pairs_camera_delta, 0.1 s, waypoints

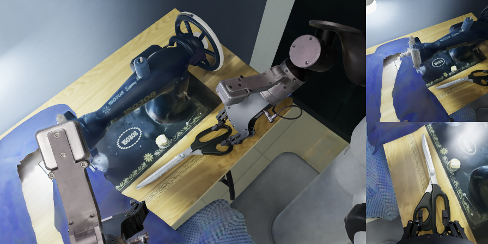R 89 25 816, -60 58 55, -43 -81 40, 34. L -108 139 539, -17 -9 98, 93 -33 14, 71. Camera 783, 0 -45 -89

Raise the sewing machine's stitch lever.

R: position x=+1 y=-7 z=-13 rotation rx=-1.3 ry=-2.0 rz=+3.1 grip=+17
